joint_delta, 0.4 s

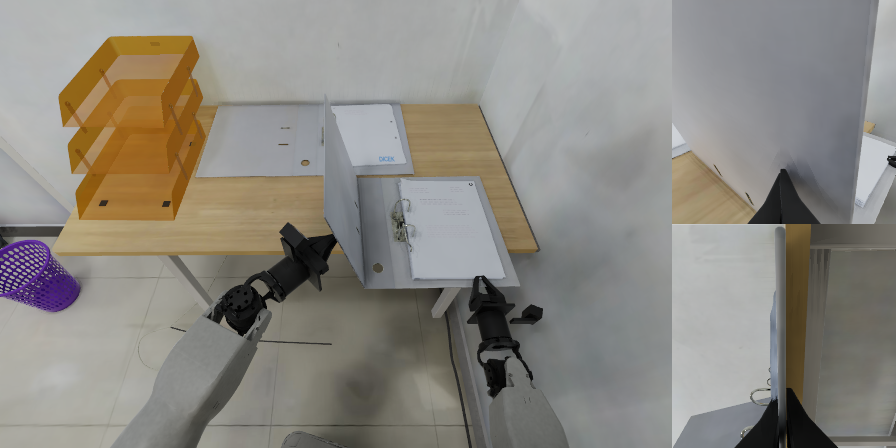R joints 13 -11 11 93 -97 -4 12, 562 -143 2, 96 27 0, 0 0 -100, 3. L joints -24 20 0 -121 20 5 21, 478 174 164, 85 -52 1, -53 -85 3, 0. Torso joints -362. Base. Head 16 55. Camera 139 73 693, 56 17 -81, 27 -96 -1

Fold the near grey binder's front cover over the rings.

R500504499498505481507497 L613535421514491638538500 B500500500
